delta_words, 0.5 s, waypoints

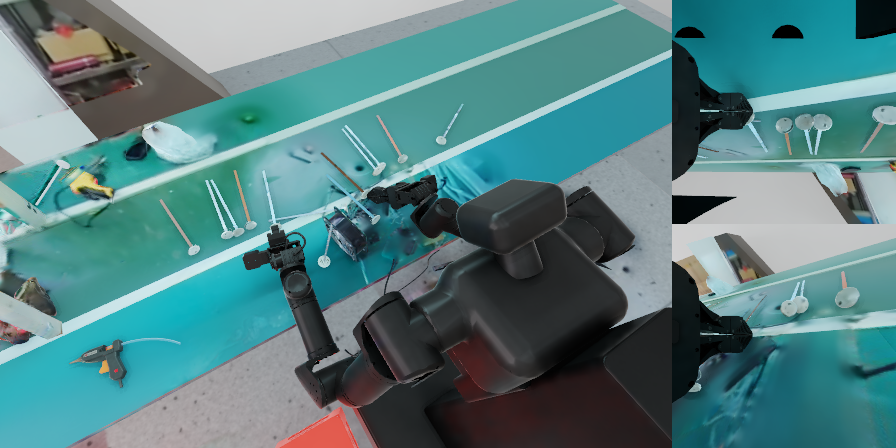R 136 1037 756, -56 66 50, 27 71 -65, 0. L -206 1040 600, -22 67 71, -19 -74 64, 0. Camera 1057, 0 85 52, 100 0 0

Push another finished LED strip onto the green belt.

R left 16 up 2 away 30 tipaway 0 L left 6 up 1 away 24 tipaway 0
